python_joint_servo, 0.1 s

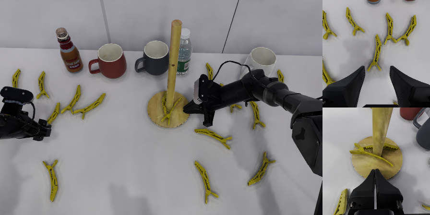R joints 8 124 -82 59 53 -118, 416 -82 23, 7 72 -69, 100 -7 3, 0. L joints 13 87 -41 -29 23 48, 330 343 50, 47 -8 -88, -21 -98 -2, 53. Camera 1 4 695, 53 0 -85, 2 -100 2
right.servo_j([0.133, 2.173, -1.424, 1.038, 0.929, -2.057])
right.gripper.move(0.000)
left.servo_j([0.228, 1.521, -0.713, -0.498, 0.409, 0.835])
left.gripper.move(0.053)

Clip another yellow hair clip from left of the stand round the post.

right.servo_j([0.132, 2.192, -1.405, 1.024, 0.910, -2.063])
left.servo_j([0.292, 1.529, -0.723, -0.549, 0.452, 0.942])
left.gripper.move(0.055)
